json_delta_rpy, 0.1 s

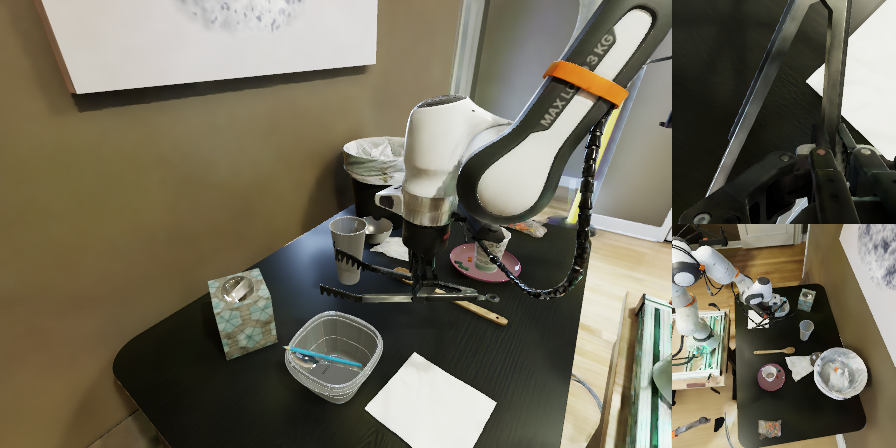R 416 139 158, 0 0 -100, -65 76 0, 10. Camera 208 586 566, 60 -65 -47, -75 -67 -3

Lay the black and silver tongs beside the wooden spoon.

{"arm": {"position": {"x": -2.2, "y": -7.3, "z": -4.6}, "rotation": {"roll": -0.1, "pitch": 0.2, "yaw": -1.2}, "grip": 0.00}}
